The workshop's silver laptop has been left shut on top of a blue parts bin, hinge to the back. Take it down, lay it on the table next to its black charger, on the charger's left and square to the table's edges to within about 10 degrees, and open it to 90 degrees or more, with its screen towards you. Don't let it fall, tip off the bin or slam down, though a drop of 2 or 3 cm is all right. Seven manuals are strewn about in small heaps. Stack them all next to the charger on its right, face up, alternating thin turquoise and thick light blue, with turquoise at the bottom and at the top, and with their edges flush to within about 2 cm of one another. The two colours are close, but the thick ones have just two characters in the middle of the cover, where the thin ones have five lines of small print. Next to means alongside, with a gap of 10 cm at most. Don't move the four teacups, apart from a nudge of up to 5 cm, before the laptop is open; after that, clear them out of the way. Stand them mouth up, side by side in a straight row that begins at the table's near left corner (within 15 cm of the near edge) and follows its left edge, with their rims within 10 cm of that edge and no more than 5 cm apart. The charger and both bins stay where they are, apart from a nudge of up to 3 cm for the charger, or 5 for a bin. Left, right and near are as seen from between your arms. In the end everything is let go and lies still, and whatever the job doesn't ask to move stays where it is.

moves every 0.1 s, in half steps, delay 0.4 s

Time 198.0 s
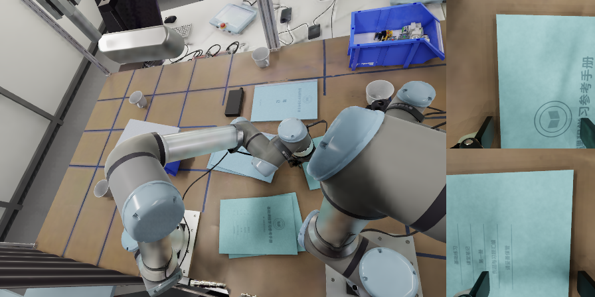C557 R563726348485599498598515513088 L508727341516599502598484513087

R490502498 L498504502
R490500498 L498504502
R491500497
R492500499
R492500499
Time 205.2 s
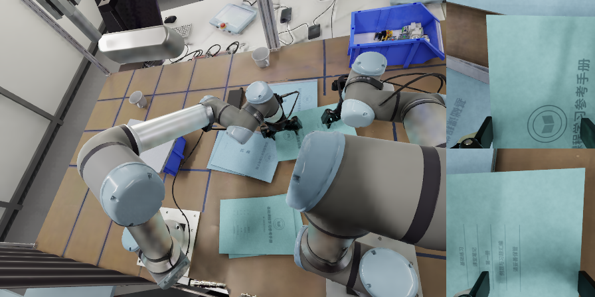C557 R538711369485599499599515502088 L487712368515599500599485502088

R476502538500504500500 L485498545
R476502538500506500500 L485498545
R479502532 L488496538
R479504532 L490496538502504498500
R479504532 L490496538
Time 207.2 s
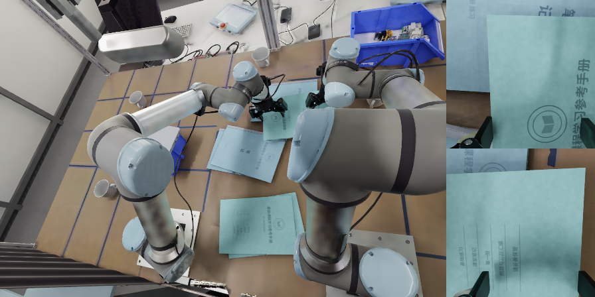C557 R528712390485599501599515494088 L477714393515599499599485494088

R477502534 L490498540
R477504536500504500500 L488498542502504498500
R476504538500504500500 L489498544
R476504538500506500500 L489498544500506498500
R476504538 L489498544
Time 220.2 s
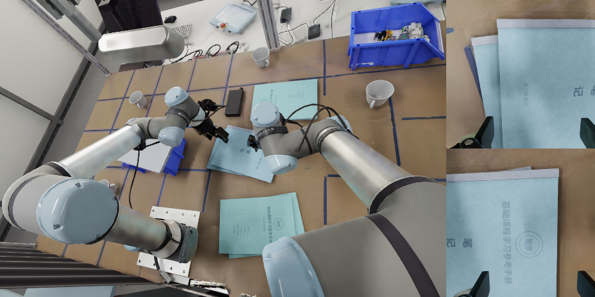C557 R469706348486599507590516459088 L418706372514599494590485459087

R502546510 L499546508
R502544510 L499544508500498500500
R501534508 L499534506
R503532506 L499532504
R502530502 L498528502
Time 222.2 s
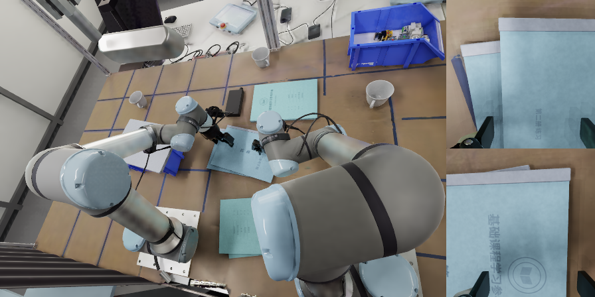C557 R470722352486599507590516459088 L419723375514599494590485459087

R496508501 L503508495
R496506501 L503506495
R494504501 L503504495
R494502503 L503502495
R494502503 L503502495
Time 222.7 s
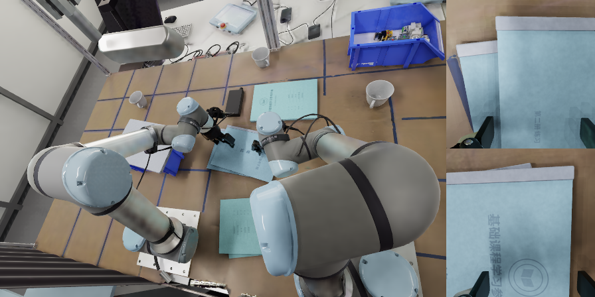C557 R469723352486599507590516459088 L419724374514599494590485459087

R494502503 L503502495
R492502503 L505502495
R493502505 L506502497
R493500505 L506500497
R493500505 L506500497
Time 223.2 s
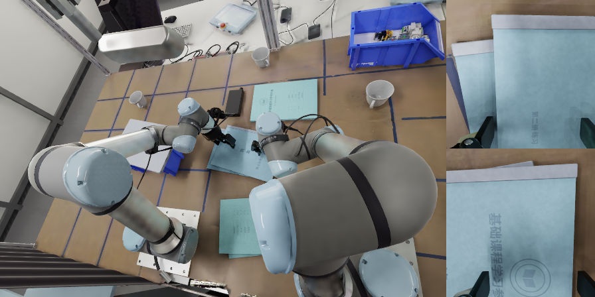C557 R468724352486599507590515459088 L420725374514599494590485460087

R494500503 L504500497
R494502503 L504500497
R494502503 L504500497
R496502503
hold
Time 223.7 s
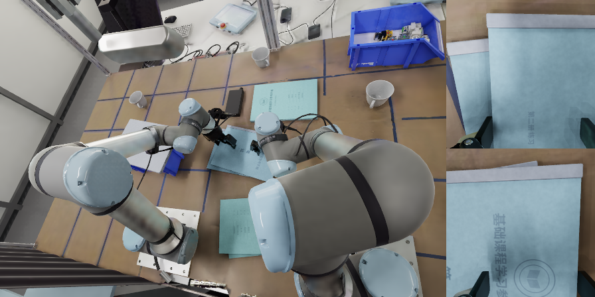C557 R467724352486599507590516459088 L421725373514599494590485460087

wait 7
R496500503 L504500497
R496496503 L504496497
R494492503 L504492497
R494478503 L504476497
R494462503 L504462497
R494440503 L504440499
R494424503 L504426499
R494424503 L504426499
R495430505 L504432499
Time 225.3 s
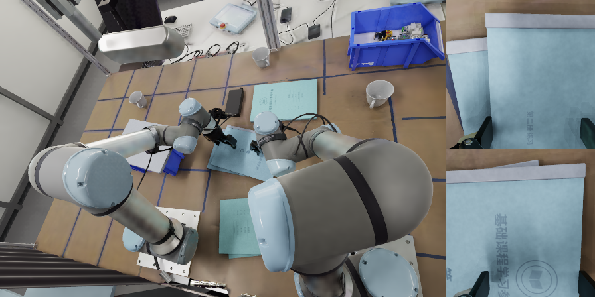C557 R467724352487599506590515459088 L421724373514599494590485460088

R495448505 L504450499
R495464505 L504466497
R495478505 L504480497
R494486503 L504488497
R494490503 L504492497
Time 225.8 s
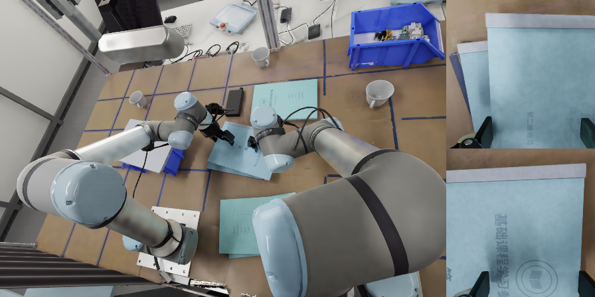C557 R467714352487599506590515459088 L421715373514599494590485460088

R494492503 L504494497
R495494505 L504496499
R495494505 L504496499
R495496505 L504496499
R502496514500498502500 L509498507
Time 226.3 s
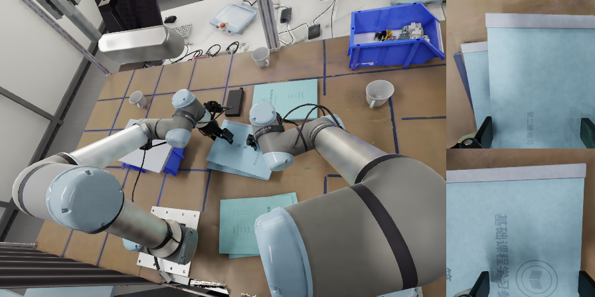C557 R467711352487599506590515459088 L421712373513599494590485460088

R510496523 L516498514500498498500
R515498530500496502500 L521500519
R520500535 L524502523
R522500539500494502500 L528502526500496498500
R525500541 L529500528
R525500543 L531500530
R525500543500494502500 L531500532500496498500
R525500543 L531500532
R525500543 L531502532500496498500
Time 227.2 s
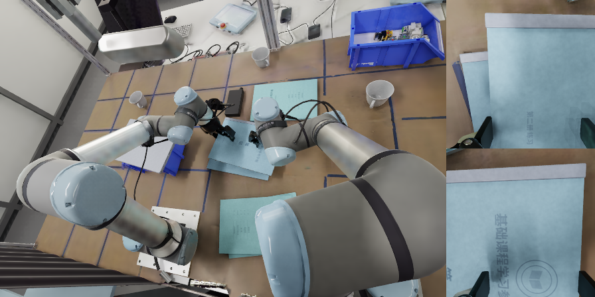C557 R470711356486599506591515460088 L423712376514599494591485461088

R519500533 L526500524
R520500535500496502500 L526500524500496500500
R520500535 L526500524
R522500539500494502500 L528500526500496500500
R523500541500494502500 L529502528
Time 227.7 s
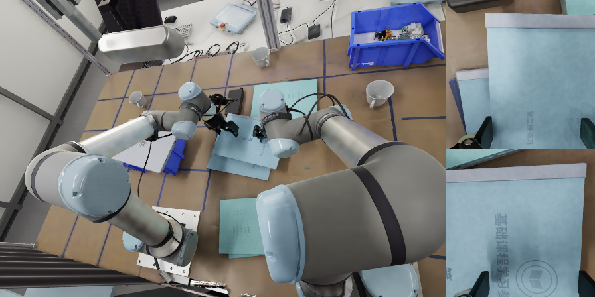C557 R474712362486599505592515463088 L427712381514599495592485463088

R523500541500494502500 L529502530498496498500
R525500543 L531502530
R525500543500494502500 L531502530498496498500
R525500541 L531500530
R525500543 L531500530500496498500
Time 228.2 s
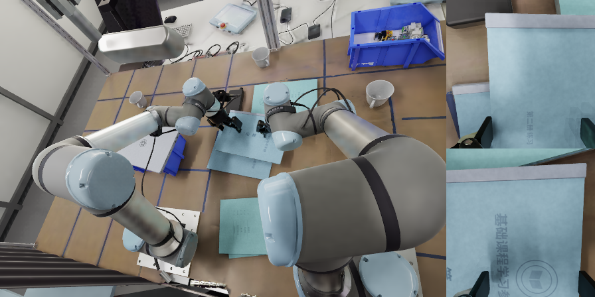C557 R478712367486599505592515464088 L431712385514599495592485465088

R525502541500494502500 L531500530500496498500
R525502543 L531500530500494498500
R525502543 L531500530
R525502543500494502500 L531500530
R525502543 L531502530500496500500
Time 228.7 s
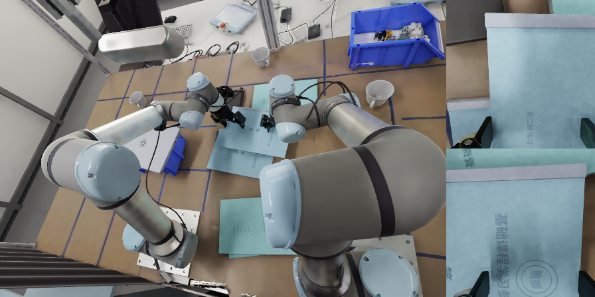C557 R482712373486599505593515467088 L435713390514599495593485467088

R525500543 L533502529
R525500541500494500500 L531502530500496500500
R523500541 L531502530
R523500543 L531500530500496498500
R525502543500494502500 L533500529500496498500
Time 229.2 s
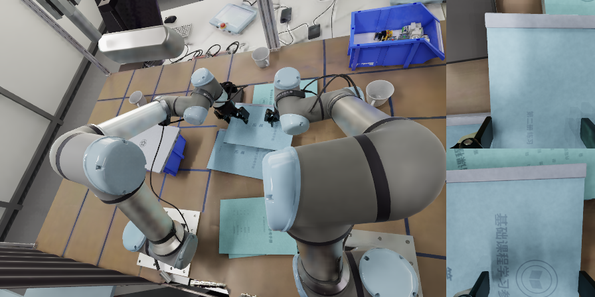C557 R487713379486599504594515469088 L439713395515599495594485469088

R525502543 L533500529
R525502543 L533500529498496498500
R525502543500494502500 L533500531498496498500
R525502543 L533500531498496498500
R523502541 L533500529500496500500
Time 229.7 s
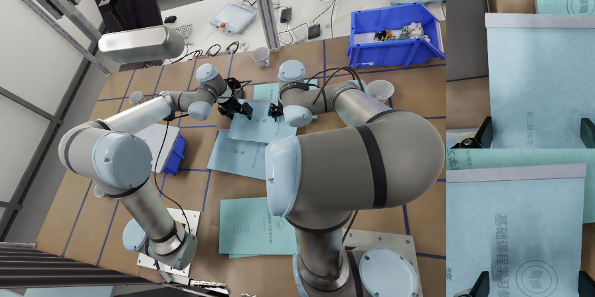C557 R491713385486599504595515471088 L443714400515599496595485471088

R523502541500494502500 L533500529500496500500
R523502541 L533500529
R523502541 L533500529500496500500
R523500543500494502500 L533500529
R523500543 L533500529500496498500
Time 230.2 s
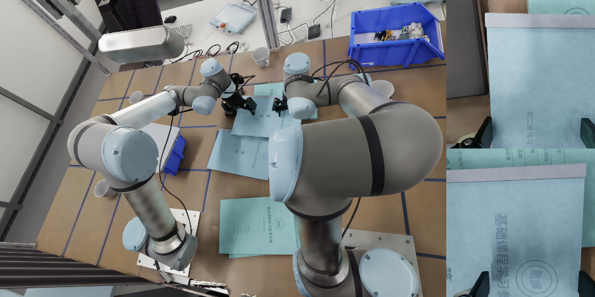C557 R496713391486599504595515473088 L447714405515599496595485474088

R523500543500494502500 L533502529
R523502543 L533502529500496498500
R523502541 L533502529
R523502541500494502500 L533500529500496498500
R523502541 L533500529
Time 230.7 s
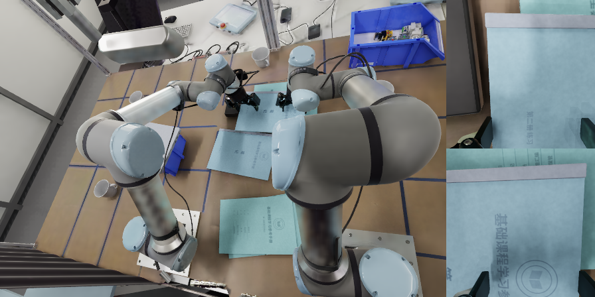C557 R500714397486599503596515475088 L451714409514599496596485476088

R523502541500494502500 L533500529500496498500
R523502541 L533500529500496498500
R523502541500494502500 L533500529500494498500
R525502541 L533500529
R523502541 L533500529
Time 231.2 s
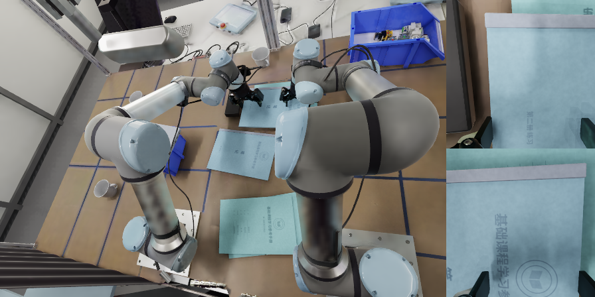C557 R504714403485599503596515478088 L455715414515599497596485478088

R522504539500496502500 L533500527500496500500
R520504537 L530502526
R517506534500496502500 L528502524
R515506530 L525504520500498500500
R513506528500496502500 L523504519
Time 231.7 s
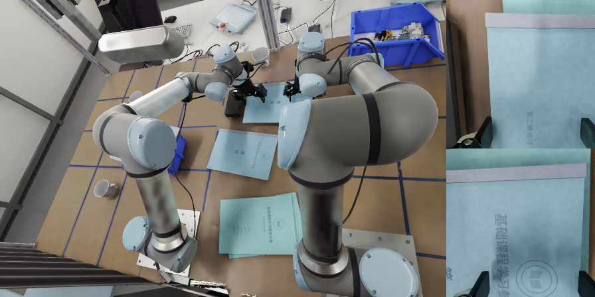C557 R509714409485599503597515480088 L459715419515599497597485481088

R510506525 L523504517498498498500
R510506523 L521504515
R507506521500496502500 L518504513
R505506517 L518502509
R502508514 L513504506500498498500
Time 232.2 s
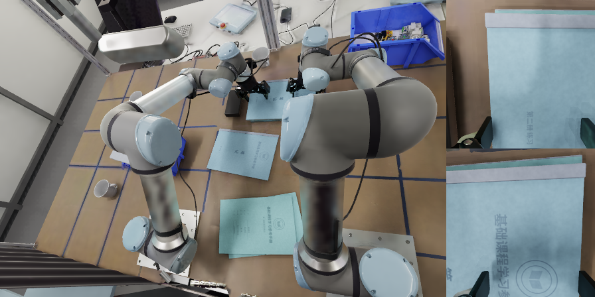C557 R512715413485599502597515481088 L462716423515599498597485482088

R500510510 L513506504
R497512507 L510508502
R497514505 L510510502
R497512505 L508510501
R494512503 L508508501
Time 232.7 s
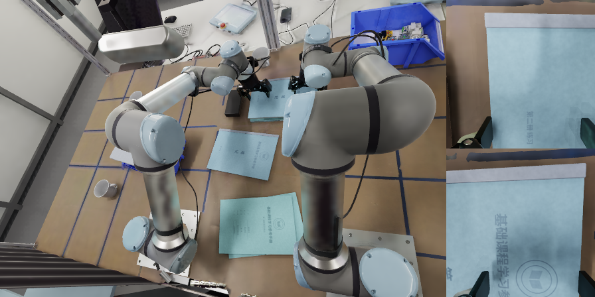C557 R514716416485599502597515483088 L464717425515599497597485483088

R494510503 L508506499
R494510501 L506506499
R494510501 L506506497
R494510501 L506508497
R494512499 L506508497
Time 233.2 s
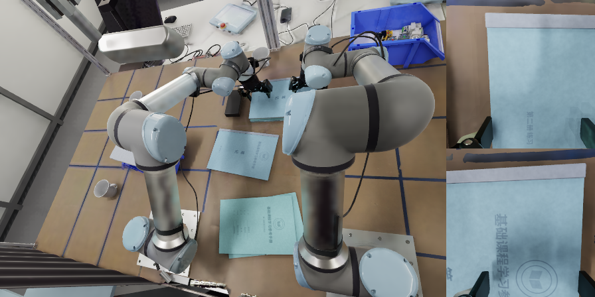C557 R515717417485599502597515483088 L464718425515599497598485484088

R494512499 L506508497
R494512499 L506508497
R494512499 L506508497
R494512499 L506508497
R494510499 L506508497
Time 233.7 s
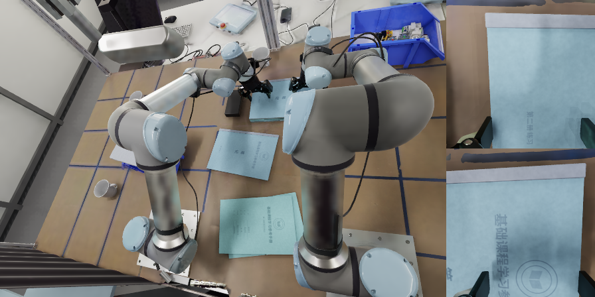C557 R515718417485599502597515483088 L465720426515599498598485484088

R494510501 L506508497
R494508501 L506506497
R494508501 L506504497
R494506501 L506502497
R492504499 L506500497
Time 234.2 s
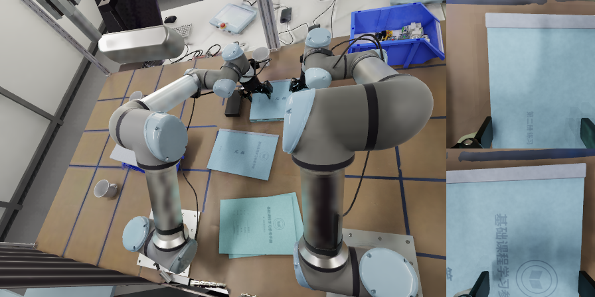C557 R515720417485599502597515483088 L465721426515599498598485484088

R492504499 L506500497
R492502499 L506500497
R492502499 L506500497
R492502499 L506498497
R494502499 L506498497
R496502499 L504498497
R498502498 L500498498
R504502497 L496498499
R510502498 L490498500
R514500498 L484496501
R518496497 L480492503
R518474497 L481470505
R514452498 L485450504
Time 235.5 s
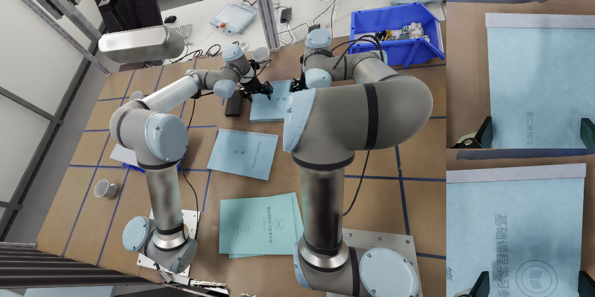C557 R515721417485599502597515483088 L465722425515599497597485484088

R508434499 L488432502
R504420501 L492418503
R502434502 L494432503
R502454502 L494450503
R502472502 L496468503
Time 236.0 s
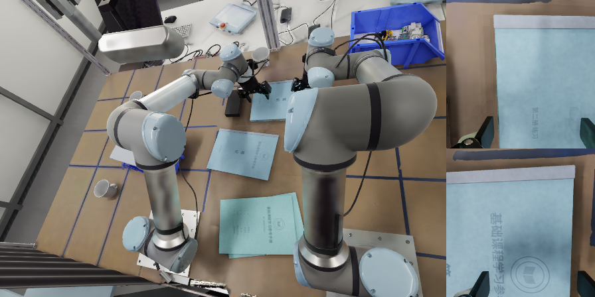C557 R517719416485599502597516483088 L463720425516599497597484484087

R502484502 L496482503
R502492502 L496488503
L496492503
L496496503
R500504500
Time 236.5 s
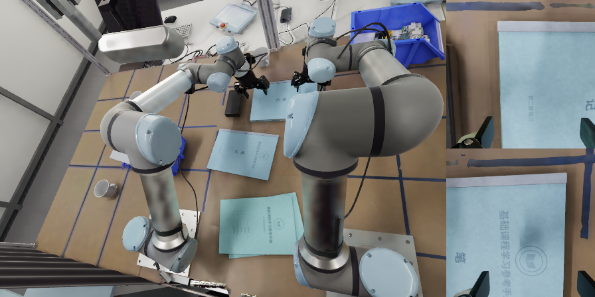C557 R517710416484599502597516483088 L462711425516599497597484484087

R498504500
R498504500
R498504498
R498506498
R500506498
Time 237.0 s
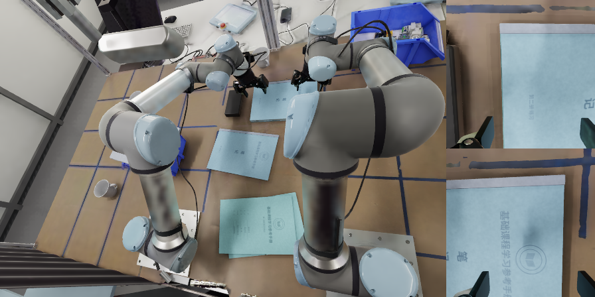C557 R518709416484599502597516483088 L462710426516599497597484484087

R499506496
R500504498
hold
hold
hold
L501498492
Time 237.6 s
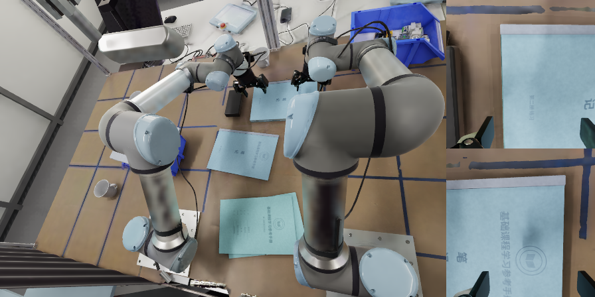C557 R517709417484599503597516483088 L462710426516599498597484484087

L502482471
L503458439
L504430396500498500500
L499404350500496500500
L492390305500494502500
L481382262500494502500
L482408306
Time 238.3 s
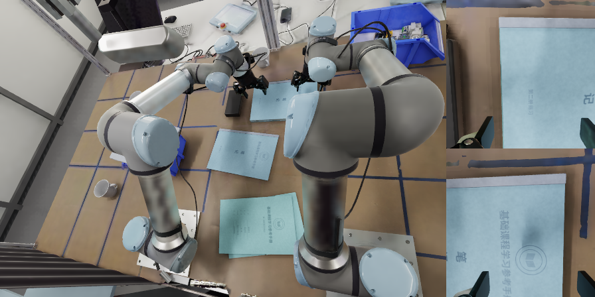C557 R517710416484599502597516483088 L462709423516599497597484484087

L469412278502494500500
L455422252502494500500
L460440298
L443448266502494500500
L427466240500494500500
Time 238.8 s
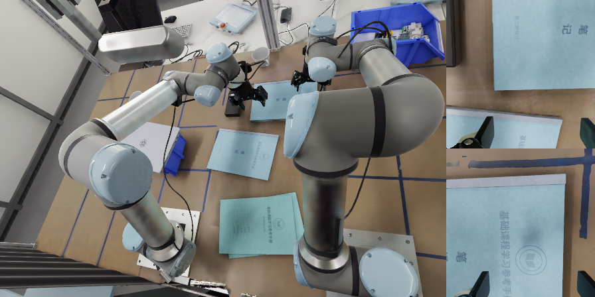C557 R517710416484599502597516483088 L461694395515599497598485486087

L437478289
L420494264500494500500
L406514250500494500500
L422516300
L407536284502494500500
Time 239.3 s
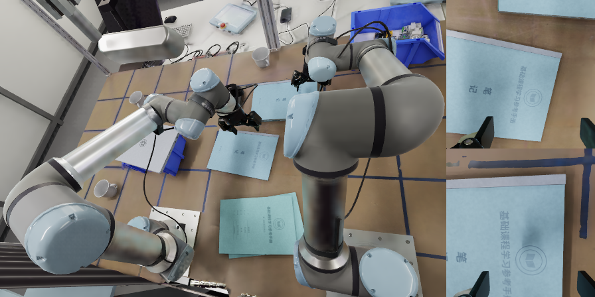C557 R517710416484599502597516483088 L454685360515599498598485489087

L399556283502494500500
L388578275502492500500
L410566326
L412578338
L417582355
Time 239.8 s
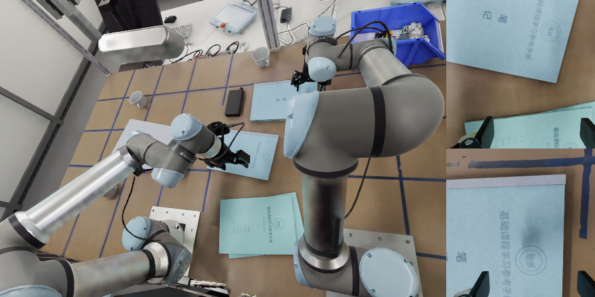C557 R517710416484599502597516483088 L441686326515599498599485492087

L420584367500496500500
L429580386
L446564415
L465544445
L479526469
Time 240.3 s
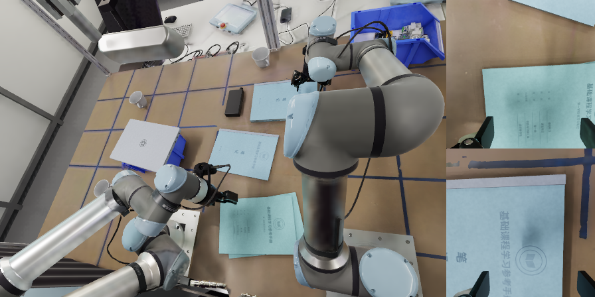C557 R517710416484599502597516483088 L427697299515599499599485495087

L490512485
L495504495
hold
hold
R493496491
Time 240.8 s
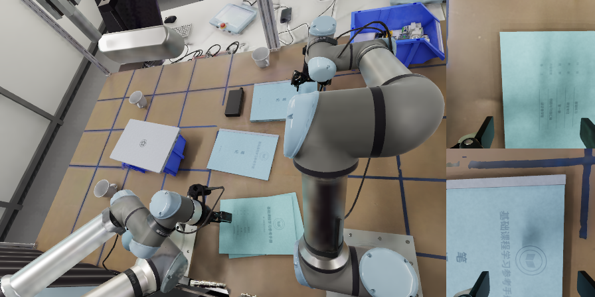C557 R517710416484599502597516483088 L420706286515599499599485496087

R473482470
R443462434500498500500
R408440389500496500500
R376422339500494500500
R351414289500492500500
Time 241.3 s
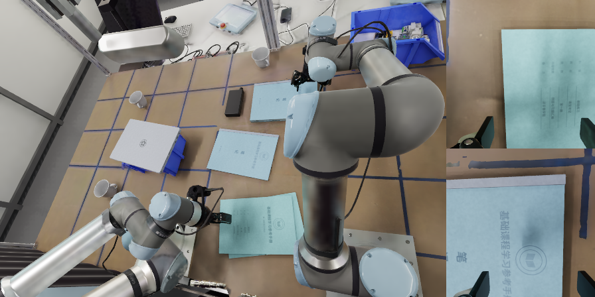C557 R517709416484599502597516483088 L419706286515599499599485496087

R381432324500494500500
R375436287500494498500
R374444251500492498500
R401458293
R398466253500494500500
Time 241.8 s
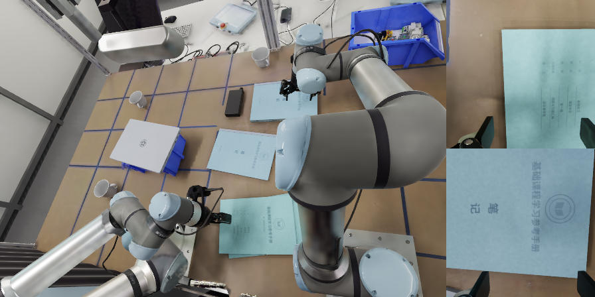C557 R503700398484599502598516486088 L419706286515599499599485496087

R407482219500492500500
R429490270
R435506239500494500500
R448526223500492500500
R463526279
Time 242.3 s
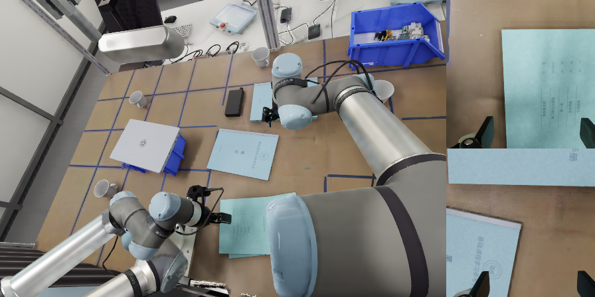C557 R486692365485599501598515489088 L419706286515599499599485496087

R473542263500494500500
R483556264500494500500
R493568260500494500500
R501576275500494500500
R507572311
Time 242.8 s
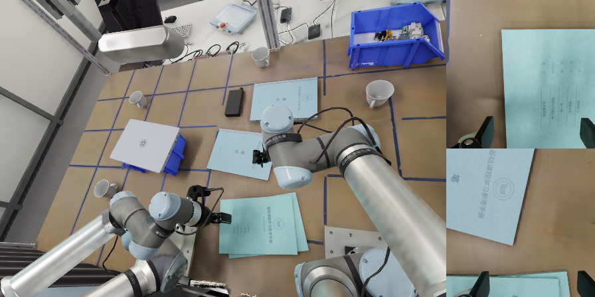C557 R476692326485599501599515493088 L419706286515599499599485496087

R509560361
R508542410
R506526448
R502514473
R502506488
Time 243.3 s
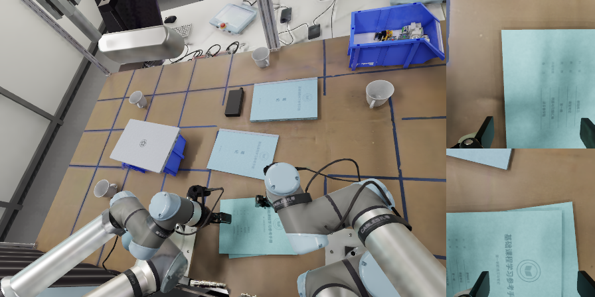C557 R475701293485599501599515496088 L419706286515599499599485496087

R501504494
hold
hold
hold
hold
